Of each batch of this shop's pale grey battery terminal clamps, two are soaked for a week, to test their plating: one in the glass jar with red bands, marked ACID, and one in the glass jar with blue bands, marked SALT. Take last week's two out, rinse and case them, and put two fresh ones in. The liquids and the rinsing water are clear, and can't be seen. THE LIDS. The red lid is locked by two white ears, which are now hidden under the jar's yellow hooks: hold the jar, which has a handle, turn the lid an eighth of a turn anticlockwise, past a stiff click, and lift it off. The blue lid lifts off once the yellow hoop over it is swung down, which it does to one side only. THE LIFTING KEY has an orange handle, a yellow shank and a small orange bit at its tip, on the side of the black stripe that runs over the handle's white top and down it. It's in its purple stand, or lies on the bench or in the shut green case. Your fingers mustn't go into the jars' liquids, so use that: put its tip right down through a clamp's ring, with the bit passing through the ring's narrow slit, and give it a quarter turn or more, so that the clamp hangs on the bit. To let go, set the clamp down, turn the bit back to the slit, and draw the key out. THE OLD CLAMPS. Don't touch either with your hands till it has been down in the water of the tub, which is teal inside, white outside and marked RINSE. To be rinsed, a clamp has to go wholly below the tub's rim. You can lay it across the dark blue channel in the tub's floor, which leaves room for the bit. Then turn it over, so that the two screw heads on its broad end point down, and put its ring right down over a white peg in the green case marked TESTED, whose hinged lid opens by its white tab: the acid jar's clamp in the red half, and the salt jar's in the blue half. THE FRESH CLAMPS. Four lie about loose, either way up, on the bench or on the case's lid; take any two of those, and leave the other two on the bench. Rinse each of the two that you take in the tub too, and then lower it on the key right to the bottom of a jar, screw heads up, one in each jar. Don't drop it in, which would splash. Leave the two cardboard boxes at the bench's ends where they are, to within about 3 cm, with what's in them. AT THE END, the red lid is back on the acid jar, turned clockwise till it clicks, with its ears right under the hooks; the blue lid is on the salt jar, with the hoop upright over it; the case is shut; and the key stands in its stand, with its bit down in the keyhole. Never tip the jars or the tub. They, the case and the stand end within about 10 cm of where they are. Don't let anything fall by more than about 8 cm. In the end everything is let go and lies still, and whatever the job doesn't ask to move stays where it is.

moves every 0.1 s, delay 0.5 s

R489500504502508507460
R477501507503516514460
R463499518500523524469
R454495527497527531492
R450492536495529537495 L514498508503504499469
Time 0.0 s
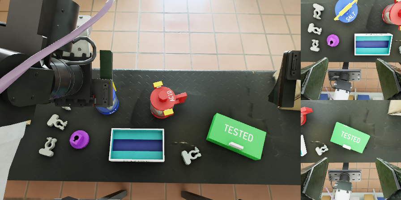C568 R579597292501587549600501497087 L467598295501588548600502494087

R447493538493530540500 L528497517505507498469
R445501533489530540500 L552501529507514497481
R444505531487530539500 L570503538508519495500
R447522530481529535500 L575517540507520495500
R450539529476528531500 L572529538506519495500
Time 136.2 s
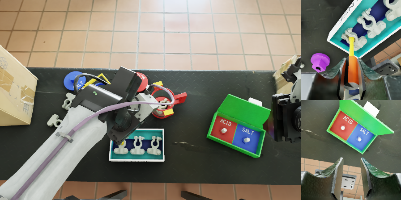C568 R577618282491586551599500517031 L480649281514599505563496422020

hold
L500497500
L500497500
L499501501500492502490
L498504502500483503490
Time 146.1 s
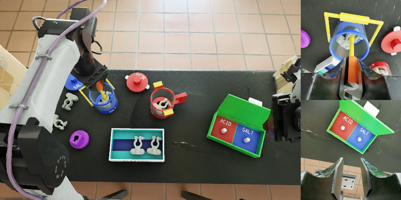C568 R577618282491586551599500517031 L459645321486598512565500576020

L500503499
L500503499
L499503499
L499503499
L499502499
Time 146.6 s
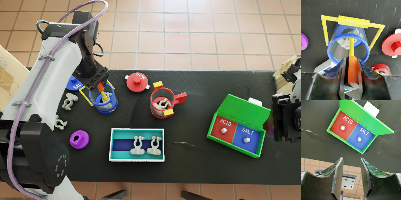C568 R577618282491586551599500517031 L459647321486598512565500576020

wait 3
L498509499498500502490
L498517499495500502490
L499518499494510501490
L500517500494520500490
L501517501494531499490
L501517501494539499490
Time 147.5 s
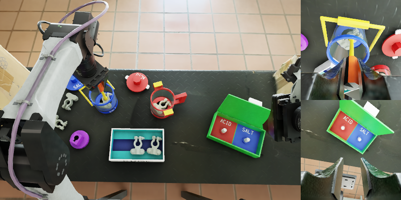C568 R577618282491586551599500517031 L459648321486598512565501576020

L501517500494543498490
L502517500494546498490
L502517499494547497490
L503517499494548497490
L503517498494548497490
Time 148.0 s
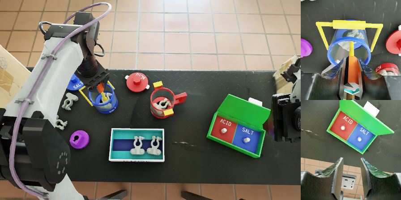C568 R577618282491586551599500517031 L459649322488598513580501559020

L503517496494548496490
L503517494494549496490
L504517492493549496490
L504517491493548496490
L504517490493548495490
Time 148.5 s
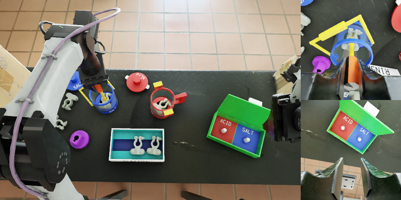C568 R577618282491586551599500517031 L460649322500599516600500504020

L504517491493545495490
L504517491494543495490
L504517491494535496490
L503517491493528497490
L503517492493518498490
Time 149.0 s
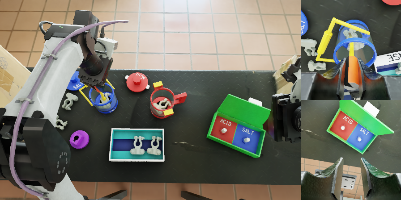C568 R577618282491586551599500517031 L461649322511599513587497451020

L503517492493511498490
L503509493496507498490
L503501493498505498490
L503493493500503498490
L503485493502503498490
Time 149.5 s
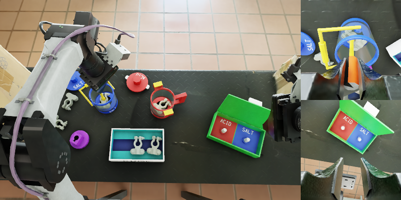C568 R577618282491586551599500517031 L461649321516598509565497424020

L503479495503502498490
L503473496504502498490
L503466495504502498490
L502460494504502498490
L503455497504501498490
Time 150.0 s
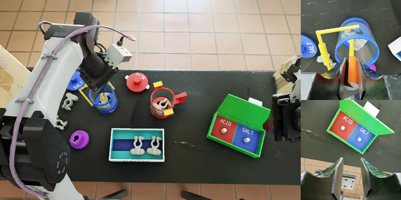C568 R577618282491586551599500517031 L461649321516598509563497422020

L503455499504501498490
L503463498504501498490
L503474496503501498490
L503482497503501498490
L503482498503501498490
L503482498503501498490
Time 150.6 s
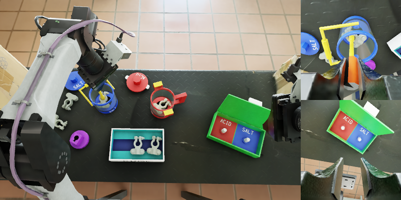C568 R577618282491586551599500517031 L461642322516598510563498422020

L503482498503501498490
L503484498503501498490
L503487498
L503490497
L503494499
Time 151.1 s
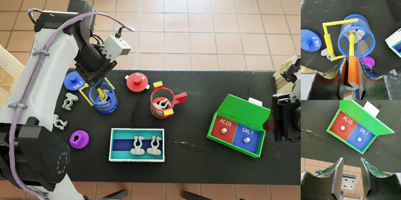C568 R577618282491586551599500517031 L461640321516598510563498422020

L503498500
L502500501
hold
hold
hold
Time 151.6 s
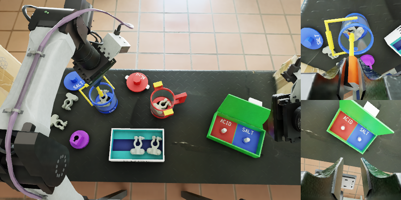C568 R577618282491586551599500517031 L461635321517598513562499422020

hold
hold
hold
hold
hold
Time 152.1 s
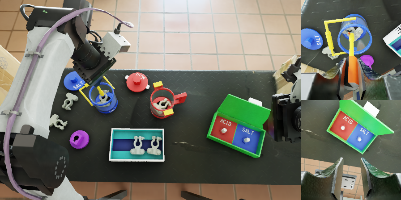C568 R577618282491586551599500517031 L462635321518597513562499421020

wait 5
L498504500499495500490
L496507501498490500490
L497507501498490500490
L497507501499492500490
L498507501499494500490
L498507501499495501490
L497507500499495501490
L497507500499496501490
L497507500499497501490
L497505500
L497504501
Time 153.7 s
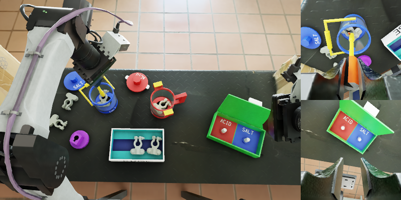C568 R577618282491586551599500517031 L462635321518597513566498424020

L497503501
L498502501
L498501500
hold
hold
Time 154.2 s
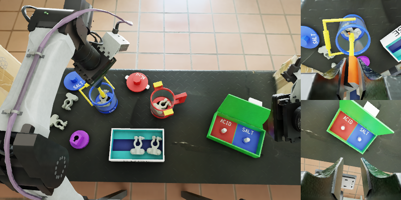C568 R577618282491586551599500517031 L462636321518598513568497426020

hold
L500503501
L499506501500499500490
L499506501
L499505501
L500501502
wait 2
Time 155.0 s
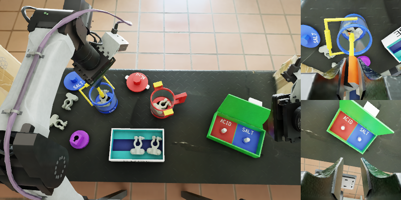C568 R577618282491586551599500517031 L461637321517598513568498427020

hold
hold
hold
L499503500
L499506500
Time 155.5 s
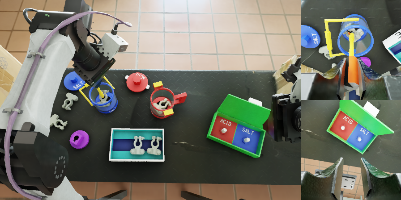C568 R577618282491586551599500517031 L461638321517598513569498427020

L499508500
L500505501
L500502501
hold
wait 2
L500499497498501500490
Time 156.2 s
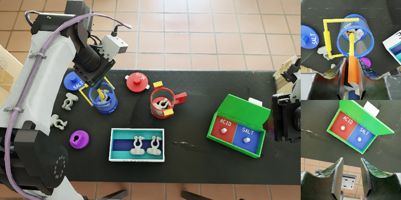C568 R577618282491586551599500517031 L461640321517598513569498428020

L501499494497501500490
L501499494
L501499495
L501499495
L501499495
L501499495
L501499495
L501499495
L501499495
L501499496
L500499496
L500499496
L500500497
L500500498
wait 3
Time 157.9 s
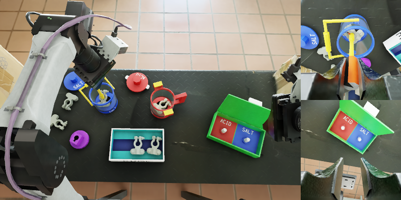C568 R577618282491586551599500517031 L461640321517598512569497428020

hold
hold
hold
hold
hold
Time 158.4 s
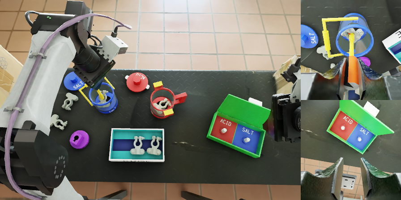C568 R577618282491586551599500517031 L461640320517598511569497427020

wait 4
L500498499499497500490
L499494498499494500490
L498491499500493500490
L498488500501492500490
L498490501502493500490
L498492503502494500490
L498494506504495500490
L498493510506496500490
L498493512507496500490
L498493513507496500490
L498494513507497500490
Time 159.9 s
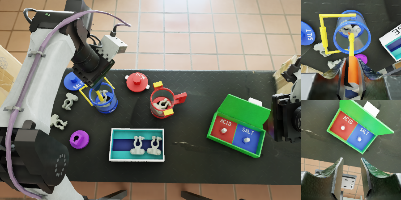C568 R577618282491586551599500517031 L461639317516598507571493430020

L499494512507498500490
L499495510506499500490
L499495508505500500490
L499496505504500501490
L499496503
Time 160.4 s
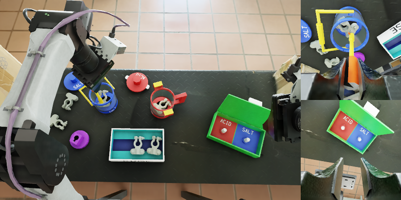C568 R577618282491586551599500517031 L460638318516598507573493432020

L499496501
L500496499
L500496498
L500496498
L501497498
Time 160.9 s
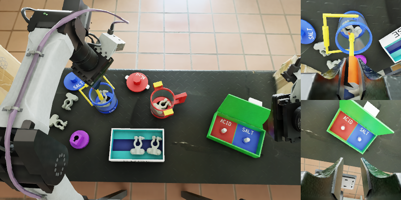C568 R577618282491586551599500517031 L460638320516598511574495433020

L501498499
hold
hold
hold
hold
hold
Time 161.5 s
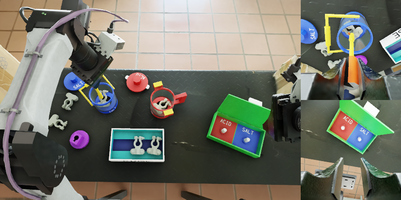C568 R577618282491586551599500517031 L460637320516598513574497433020

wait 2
L500503502
L501505504501500500490
L501505504
L500505503
L500505502
L500505501
L500505500
L500505500
L500505500
L500505499
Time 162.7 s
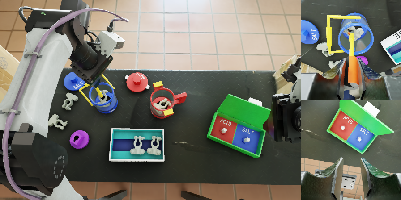C568 R577618282491586551599500517031 L460637321516598514574498433020

L500505498
L500504499
L500502499
hold
hold
L500504500
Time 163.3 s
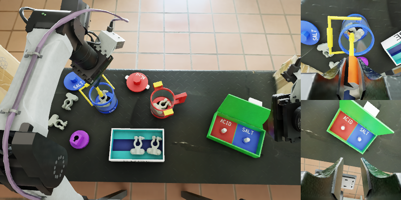C568 R577618282491586551599500517031 L460637321516598514574498433020

L500507500
L500509501
L500506501
L500503502
L501501501
L500501501
L500500500
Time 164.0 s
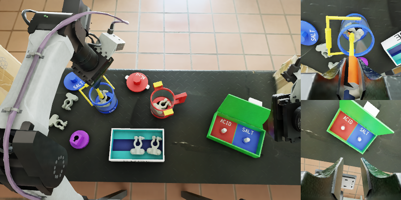C568 R577618282491586551599500517031 L460640321516598513574497433020

hold
hold
hold
L501500497498500500490
L501500494497500500490
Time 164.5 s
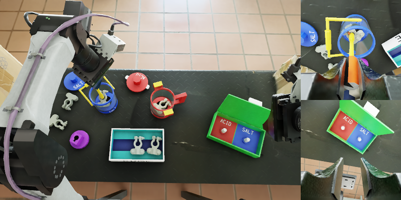C568 R577618282491586551599500517031 L460640321516598514574497433020

L501500494497500500490
L501500495
L501500495
L501500495
L501500495
L501500495
L501500495
L501500496
L501500496
L501500496
L501500497
L501500497
L501500497
L501500497
L500500497
L500500497
L500500497
L500500497
L500500497
L500501498
L500501498
L500501498
L500501498
L500501498
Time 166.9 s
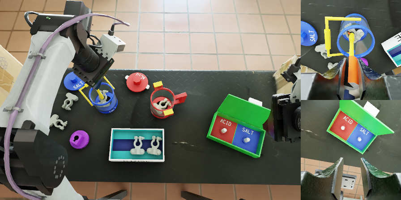C568 R577618282491586551599500517031 L460640321516598513574497433020

L500502498
L500496499
L499491501501500500490
L499492502
L500494511505500499490
L500496517508500499490
L501496520509500499490
L501498521510500499490
L500498521510501499490
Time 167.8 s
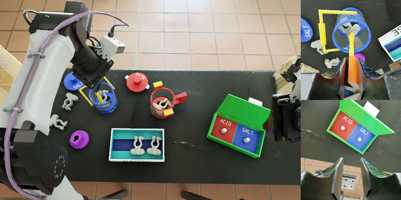C568 R577618282491586551599500517031 L460639316515599506575493434020

L500498521510501499490
L501498520509501499490
L500498518508500499490
L500498515507500499490
L500499511505500500490
L500499506
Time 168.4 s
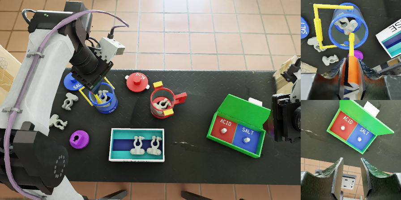C568 R577618282491586551599500517031 L460638316515599506575493434020

L500499502
hold
hold
hold
L500502500
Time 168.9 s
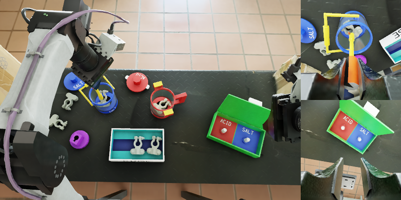C568 R577618282491586551599500517031 L460638320516598513575497433020

L499505502500501500490
L499507502
L499509501
L500512499
L500513497
L499512495497501500490
L499511495497501500490
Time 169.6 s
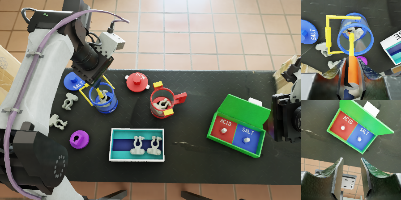C568 R577618282491586551599500517031 L460638322516598514575498433020

L500511495497501500490
L500511495497501500490
L500511495497501500490
L500511495497501500490
L500511495497501500490
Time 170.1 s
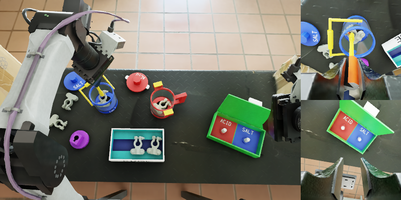C568 R577618282491586551599500517031 L460638322516598516575499433020

L500511495497501500490
L500511492496501500490
L501511489494501500490
L501511489494501500490
L501511489494501500490
L500511490494501500490
L500511490494501500490
L500511490494501500490
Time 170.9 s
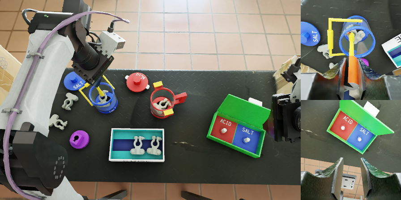C568 R577618282491586551599500517031 L460638322516597516575499433020

L500511490494501500490
L500511490494501500490
L500511490494501500490
L500505493497501500490
L500500496499500500490
L499494503504500500490
L499488510509500500490
L500486499513501502490
L501484490518502503490
L501487487517502503490
L503489490515502503490
L503494502511502502490
L501501507506501502490
L500499509504501502490
L500498507504501502490
L500498505503501502490
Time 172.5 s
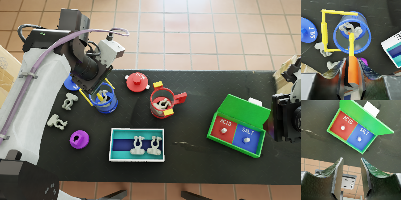C568 R577618282491586551599500517031 L461638316515596525574506433020

L500498504502501502490
L500498504
L501498503
L501498503
L501498503
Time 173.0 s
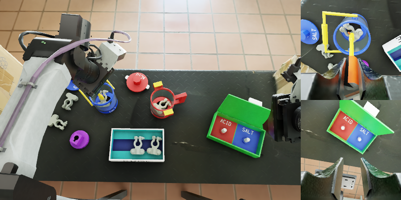C568 R577618282491586551599500517031 L461639316515595528573508433020

L500498503
L500499502
L500499502
hold
hold
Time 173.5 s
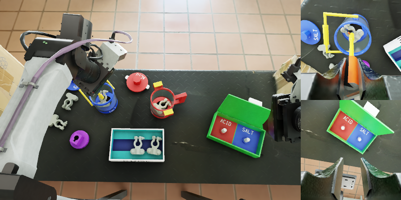C568 R577618282491586551599500517031 L461638317514595528573510432020

hold
L500501502
L501503504
L501506505
L501508505
L501509504499500500490
L501510504
L501509504
L501507504
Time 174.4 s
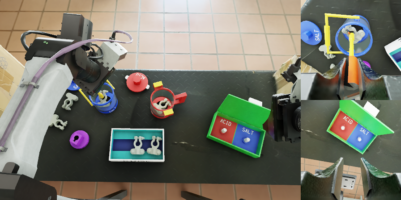C568 R577618282491586551599500517031 L461639318513595529573511432020

L501504503
L500502502
L500502502
L500502502
L500502502
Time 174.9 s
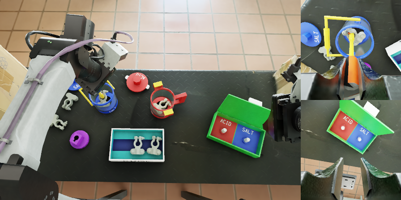C568 R577618282491586551599500517031 L461641318513595528573510432020

L500502502
L500502502
L500502502
L500502502
L500502502
L500502502
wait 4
L501500499499500500490
L502500496498500500490
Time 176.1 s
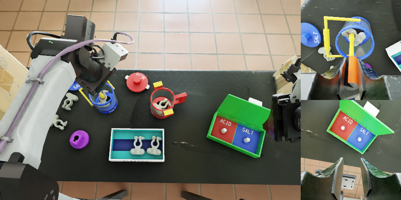C568 R577618282491586551599500517031 L461642318513595528573510432020

L503500495
L504499494
L505499492497500500490
L505499492497500500490
L504499492497500500490
L504499492497500499490
L504499492497500499490
L504499492497500499490
L504499492497500499490
L504499492497500499490
L504499492497500499490
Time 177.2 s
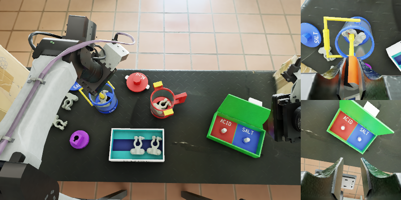C568 R577618282491586551599500517031 L461642318512595528572511432020

L503499493497500499490
L503499493497500499490
L503499493497500498490
L503499494497500498490
L503498494
L503498494
L503498495
L502498496
L502499496
L499501496
L499501496
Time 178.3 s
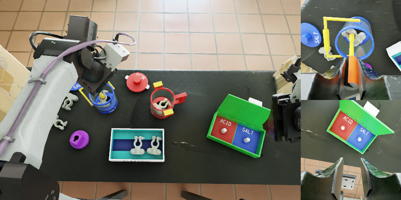C568 R577618282491586551599500517031 L462642318512596527572511431020

L499501496
L498501496
L498502496
L498502496
L499502496
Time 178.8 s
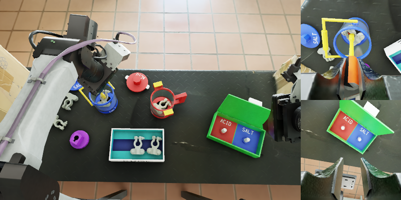C568 R577618282491586551599500517031 L463641318514595528572510431020

L499502496
L499501498503501502490
L499501499507504503490
L500502498509505504490
L501501497511507505490
L501501497511508506490
L501501497511509506490
L500502497509508505490
L500504496507506505490
L498499504509505504490
L498498505508504504490
L498498506507503504490
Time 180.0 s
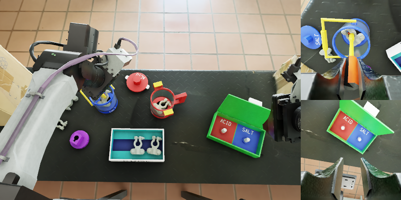C568 R577618282491586551599500517031 L463642316513593536568518429020

L498498506506503504490
L498498506506503503490
L498497506506503503490
L498497507506502503490
L498497507505501503490
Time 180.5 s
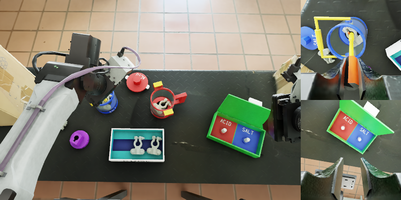C568 R577618282491586551599500517031 L464643313513592536565519427020

L497496507504500502490
L497496507503500501490
L497496506503499501490
L497496506503499501490
L497496506503499501490
